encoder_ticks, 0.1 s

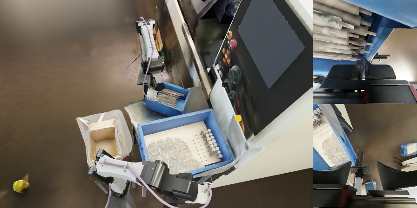R joints -10 85 109 -88 -5 -11, 268 -440 310, 46 0 -89, 3 -100 1, 87. L joints -66 80 49 -58 2 22, 81 234 65, -3 -3 -100, -100 -3 3, 2. Camera 216 -602 1223, -8 53 -85, 99 15 0
1934,3010,3293,1047,1994,1925,87,1294,2957,2607,1383,2071,2299,2

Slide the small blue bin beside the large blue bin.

1934,3010,3293,1047,1994,1925,87,1301,2960,2648,1354,2066,2333,2
